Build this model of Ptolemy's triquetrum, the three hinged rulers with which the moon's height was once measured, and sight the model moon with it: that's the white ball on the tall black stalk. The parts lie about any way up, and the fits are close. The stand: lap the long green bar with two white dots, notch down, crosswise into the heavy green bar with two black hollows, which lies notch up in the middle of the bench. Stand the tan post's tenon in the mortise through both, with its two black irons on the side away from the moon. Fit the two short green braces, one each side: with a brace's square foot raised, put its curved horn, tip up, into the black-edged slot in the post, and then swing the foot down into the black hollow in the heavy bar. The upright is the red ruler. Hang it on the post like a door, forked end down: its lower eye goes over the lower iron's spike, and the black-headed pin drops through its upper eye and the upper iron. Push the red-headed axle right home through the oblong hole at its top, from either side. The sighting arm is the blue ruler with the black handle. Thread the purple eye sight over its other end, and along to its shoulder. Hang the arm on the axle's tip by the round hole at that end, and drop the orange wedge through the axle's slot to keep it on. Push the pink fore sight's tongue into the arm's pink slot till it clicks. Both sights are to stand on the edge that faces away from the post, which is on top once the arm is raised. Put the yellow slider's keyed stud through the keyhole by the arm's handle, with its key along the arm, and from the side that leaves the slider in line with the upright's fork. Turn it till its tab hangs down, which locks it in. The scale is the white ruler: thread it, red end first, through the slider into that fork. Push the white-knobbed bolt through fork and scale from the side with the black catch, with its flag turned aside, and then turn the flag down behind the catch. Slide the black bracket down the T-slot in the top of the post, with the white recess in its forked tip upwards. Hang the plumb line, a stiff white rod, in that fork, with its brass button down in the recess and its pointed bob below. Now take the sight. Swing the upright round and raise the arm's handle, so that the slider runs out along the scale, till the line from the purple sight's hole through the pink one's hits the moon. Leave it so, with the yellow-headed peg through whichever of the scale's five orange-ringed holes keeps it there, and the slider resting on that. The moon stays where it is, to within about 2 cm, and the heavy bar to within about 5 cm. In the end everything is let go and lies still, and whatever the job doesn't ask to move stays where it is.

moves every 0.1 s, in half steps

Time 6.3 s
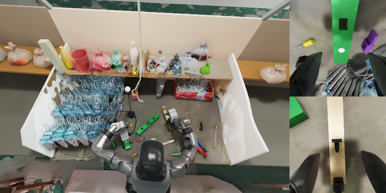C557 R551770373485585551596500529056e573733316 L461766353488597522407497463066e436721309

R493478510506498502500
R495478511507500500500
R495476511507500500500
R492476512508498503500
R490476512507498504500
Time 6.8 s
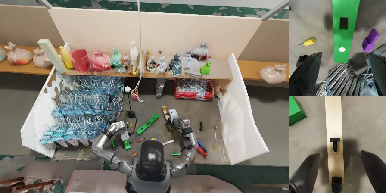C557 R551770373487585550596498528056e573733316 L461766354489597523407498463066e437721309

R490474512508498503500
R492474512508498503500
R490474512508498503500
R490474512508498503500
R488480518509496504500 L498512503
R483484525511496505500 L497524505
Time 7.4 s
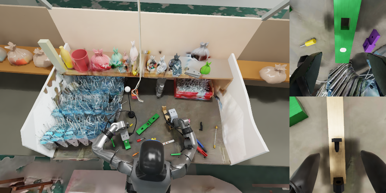C557 R551771373485585550596500529056e573733317 L461766354490597523407499464066e437722309

R478494541512496503500 L493546510500502500500
R473502552513496502500 L490562512
R475504553513496502500 L487564516
R480506549513496502500 L486562514
R484504542512498501500 L486546510
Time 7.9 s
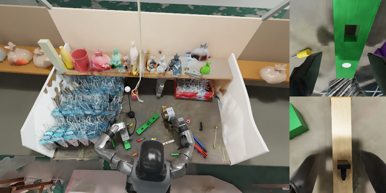C557 R547777380483583553595500530056e569733319 L460778357491597523407500464066e438727311

R487504537509498501500 L489534505
R489498531509498501500 L493518500
R492492526509498501500 L495510497
R491482521509498501460 L495506497499500502460
R489476517509498501460 L495504497497500501460
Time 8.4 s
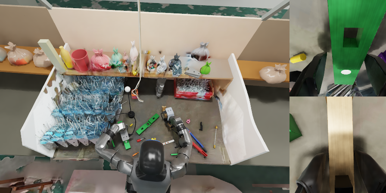C557 R546781383483583553595500530034e566734321 L460781358490597523407499464044e439728311

R487474516509496501460 L495504497497500501460
R487472516509496501475 L498504496498500499464
R487472516509496501475 L498504496500500500464
R487474516509496501475 L498504496499500502464
R487474516509496501490 L497504498
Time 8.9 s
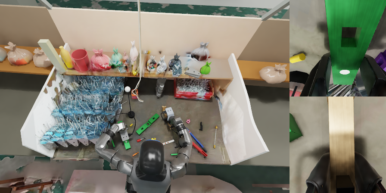C557 R546781383483583553595500530026e566734321 L459781358490597523407499464036e439728311

R487472516509496501490 L496504495
R489474517509498501490 L498504496
R489474517509498501490 L498504496
R487472516509496501490 L498504496
R487474516508496503490 L498504496
R487474516508496503490 L498504496
R489474517509498501490 L498504496
R487474516509498501490 L498504496
R487472516509498501490 L498504496
R487472516508496503490 L498504496
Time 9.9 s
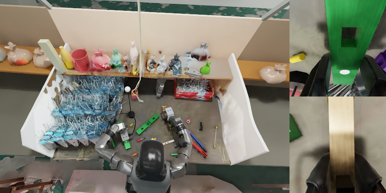C557 R546781383483583553595500530026e566734321 L459781358490597524407499464036e439728311

R486474514508496503490 L499504497
R488474514508496503490 L499504497
R488472514509498501490 L499502497
R488474514509498501490 L499502497
R487474516508498503490 L499504497
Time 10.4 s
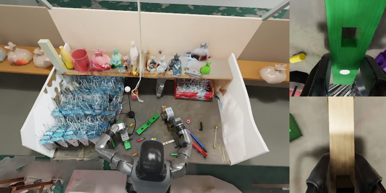C557 R546781383484583553595499530026e566734321 L459781358490597524407499464036e439728311

R487472516508498503490 L499504497
R487474516508498503490
R488472514508496503490
R488472514508496503490
R487472516508496503490 L499504497
R488472514508498503490 L499504497
R490474515508498503490 L499502497
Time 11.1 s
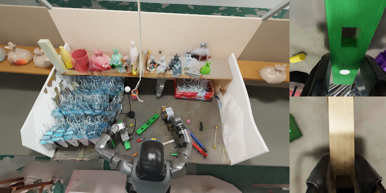C557 R546781383484583553595500530026e566734321 L459781358490597524407499464036e439728311

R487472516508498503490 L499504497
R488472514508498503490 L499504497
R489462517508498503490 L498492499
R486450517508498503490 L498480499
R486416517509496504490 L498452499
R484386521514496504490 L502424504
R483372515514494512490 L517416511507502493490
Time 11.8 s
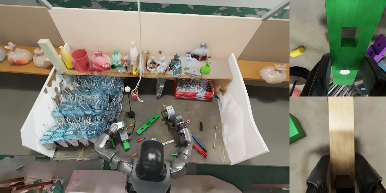C557 R547773383484584552595499530026e567730321 L458775357488597521407496464036e438726312

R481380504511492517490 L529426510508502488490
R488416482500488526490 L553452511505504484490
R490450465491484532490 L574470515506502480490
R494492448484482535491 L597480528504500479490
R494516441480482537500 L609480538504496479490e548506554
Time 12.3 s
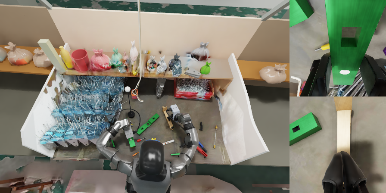C557 R549765375465583543592520534000e573725319 L473769359499598522406506466036e441726316

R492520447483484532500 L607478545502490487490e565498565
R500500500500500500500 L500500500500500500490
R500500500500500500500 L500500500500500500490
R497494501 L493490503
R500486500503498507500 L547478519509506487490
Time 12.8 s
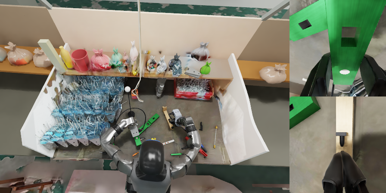C557 R551771369460585536590528533000e576727316 L480770360501598520406508466036e446726321

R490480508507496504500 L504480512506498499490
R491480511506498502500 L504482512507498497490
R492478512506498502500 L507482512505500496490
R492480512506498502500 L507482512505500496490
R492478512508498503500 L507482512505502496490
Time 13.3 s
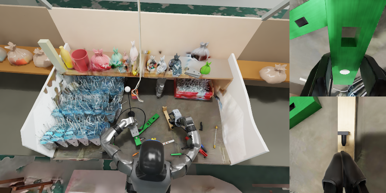C557 R550771369459584534589530533000e576727316 L479770361499598520407507464036e446726321

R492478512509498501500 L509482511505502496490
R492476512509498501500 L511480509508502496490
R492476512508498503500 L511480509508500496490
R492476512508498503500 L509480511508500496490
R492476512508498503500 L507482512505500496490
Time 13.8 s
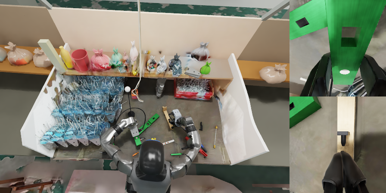C557 R550771369460585535590529534000e576727316 L479770360499598520407507464036e446726321

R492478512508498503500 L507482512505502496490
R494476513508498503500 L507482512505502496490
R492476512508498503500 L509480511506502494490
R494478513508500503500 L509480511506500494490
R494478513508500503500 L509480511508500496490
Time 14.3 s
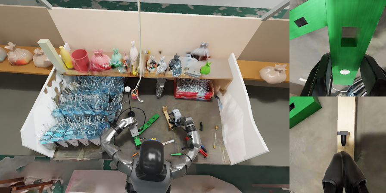C557 R550771369459585535590529534000e576727316 L479770361499598520407507464036e446726321

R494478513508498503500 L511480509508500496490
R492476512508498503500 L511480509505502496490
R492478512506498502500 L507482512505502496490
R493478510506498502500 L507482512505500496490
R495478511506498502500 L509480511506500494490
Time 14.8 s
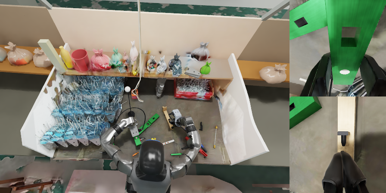C557 R550771369459584534589530534000e576727316 L479770361499598520407506464036e446726321

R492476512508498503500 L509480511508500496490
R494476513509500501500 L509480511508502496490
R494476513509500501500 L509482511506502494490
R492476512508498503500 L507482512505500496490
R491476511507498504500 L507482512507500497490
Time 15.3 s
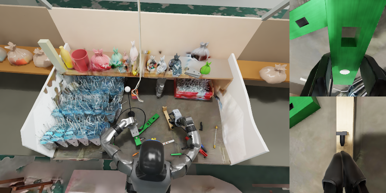C557 R551771369460585535590529533000e576727316 L479770361500598520407507464036e446726321

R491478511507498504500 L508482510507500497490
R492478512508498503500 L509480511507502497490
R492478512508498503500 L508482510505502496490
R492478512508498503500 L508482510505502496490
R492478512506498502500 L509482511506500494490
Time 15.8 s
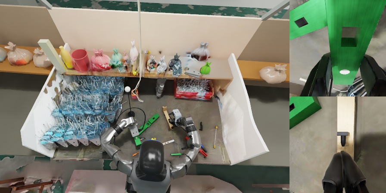C557 R550771369459584535590529534000e576727316 L479770360499598520407506464036e446726321

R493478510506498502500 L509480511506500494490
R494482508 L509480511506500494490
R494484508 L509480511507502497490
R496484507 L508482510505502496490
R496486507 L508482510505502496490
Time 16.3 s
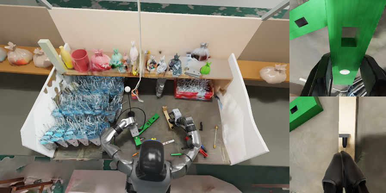C557 R550770369459584536589530534000e576727316 L479770360499598520407506464036e446726321

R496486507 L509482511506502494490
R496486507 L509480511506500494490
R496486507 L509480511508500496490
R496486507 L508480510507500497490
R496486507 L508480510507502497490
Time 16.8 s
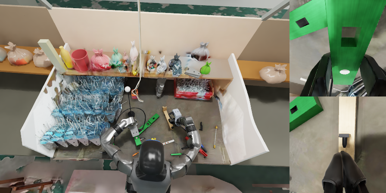C557 R550770369459584536589530534000e576727316 L479770360499598520407507464036e446726321

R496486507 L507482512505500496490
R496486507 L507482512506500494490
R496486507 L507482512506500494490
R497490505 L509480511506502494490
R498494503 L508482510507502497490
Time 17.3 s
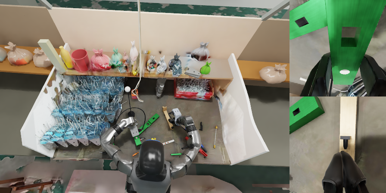C557 R550769370459583536589529535000e576727316 L479770361500598520407507464036e446726321

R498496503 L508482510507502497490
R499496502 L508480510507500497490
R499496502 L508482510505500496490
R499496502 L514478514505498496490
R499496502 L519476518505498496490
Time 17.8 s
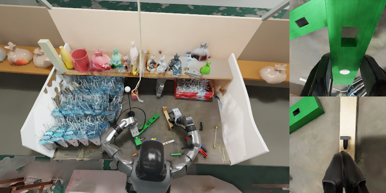C557 R550769370459583537589529535000e576727316 L480770361499598520407506464036e448726322

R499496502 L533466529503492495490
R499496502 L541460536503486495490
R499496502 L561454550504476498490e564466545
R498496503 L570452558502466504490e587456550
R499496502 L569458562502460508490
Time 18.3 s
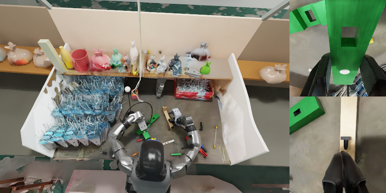C557 R550768370458583537589529535000e576726316 L493764369495598520412505452036e460722329

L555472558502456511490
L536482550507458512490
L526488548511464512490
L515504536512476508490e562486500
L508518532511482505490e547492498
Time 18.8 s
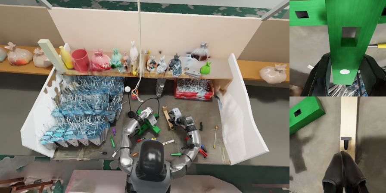C557 R549768370458583537589529535000e576726316 L501765377483597519425500434036e479721333

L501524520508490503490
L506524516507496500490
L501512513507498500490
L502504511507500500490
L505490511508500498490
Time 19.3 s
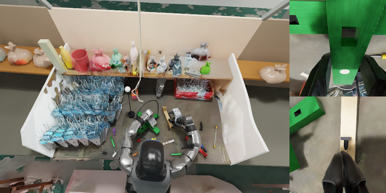C557 R550768370458583537589529535000e576726316 L501774377480596518428498430036e482724333

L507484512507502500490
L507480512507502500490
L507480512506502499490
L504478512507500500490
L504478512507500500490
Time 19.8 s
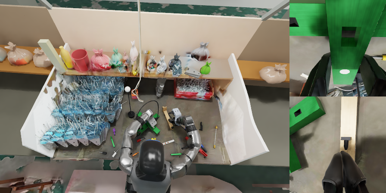C557 R549768370458583537589529535000e576726316 L501775377480596518429499430036e483724333

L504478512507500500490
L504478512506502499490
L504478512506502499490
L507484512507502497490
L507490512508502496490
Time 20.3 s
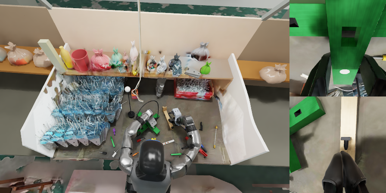C557 R549768370458583537589529535000e576726316 L501775377481596518428498431036e483724333

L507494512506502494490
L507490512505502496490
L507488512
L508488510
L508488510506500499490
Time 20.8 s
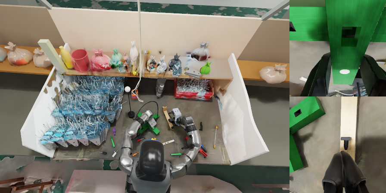C557 R549768370458583537589529535000e576726316 L501777377483597518428500431036e482726332

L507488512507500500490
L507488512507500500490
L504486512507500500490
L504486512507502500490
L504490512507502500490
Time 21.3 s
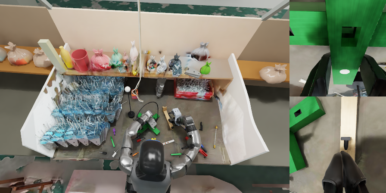C557 R549768370458583537589529535000e576726316 L501779377483597518428500431036e483727332

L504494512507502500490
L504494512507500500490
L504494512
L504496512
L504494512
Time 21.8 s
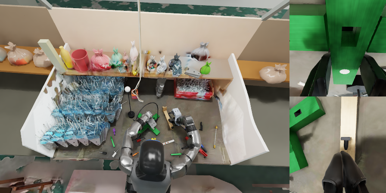C557 R549768370458583537589529535000e576726316 L501781377483597518428500430036e483728332

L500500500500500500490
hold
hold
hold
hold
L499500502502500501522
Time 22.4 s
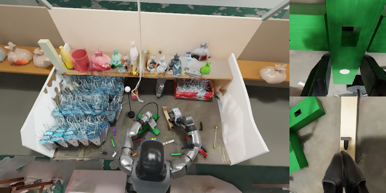C557 R550768370458583537589529535000e576726316 L501781377483597518428501430037e483728332

L499500502502500501522
L499498502502500501518
L503490507
L503490507
L503490507
L506490506
R500498500501500498540 L507480504
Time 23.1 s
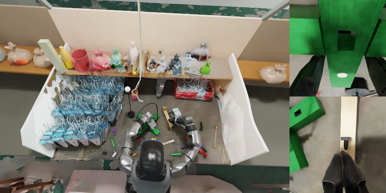C557 R550768370458583537589529535006e576726316 L501782376483597517429500430057e483728332

R500496500504500498540 L508470503
R502490501508502491540 L511452498
R500486500510502488524 L517442497
R499486502513502484511 L517448497
R498488506515504481500 L517462499
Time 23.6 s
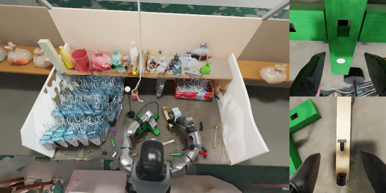C557 R551766372468583545592517535055e577727315 L501775375482597518429500430057e480725333

R496496509513506480500 L511474502
R492500509512504482500e499500502 L509480504
R493504507508504484500e500496500 L509484504e506480502
R494506506507504486500 L510484507e509478501
R489508502504502491500 L506488506
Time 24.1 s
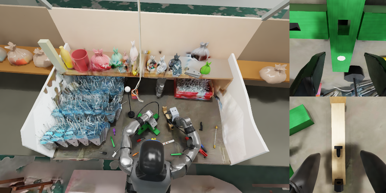C557 R551765374480583552595503532055e576728316 L502774375482597518429500430057e480723333

R492504502503500495500 L504490505
R494506498 L507486504
R497508498 L507484507
R495508497 L507484507
R495508497 L507486507
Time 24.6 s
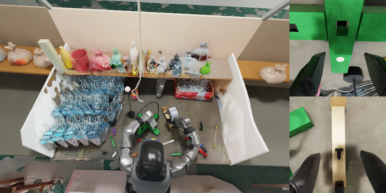C557 R550765375482582554595500532055e576728316 L501774375482597517429499430057e480722333

R498508496 L508486506
R498508496 L508486506
R498508496 L508486506
R498508496 L507486507
R498508496 L507486507
R498508496 L507490504
R498508496 L507490504
R498506496 L507490504
R498508496 L507490504
R498506496 L505490503
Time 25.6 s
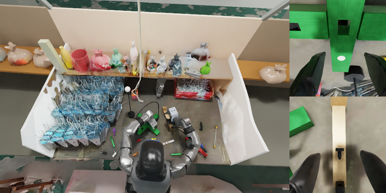C557 R550765375482582554595500532055e576728316 L502773375482597518429500430057e480722333

R499506497 L505490503
R498504499 L503494502
R498504499 L502494504
R499504497 L502494504
R498504499 L503494502
L503494502
L503494502
R498504499 L503494502
L503494502
L503494502
L503494502
L503494502
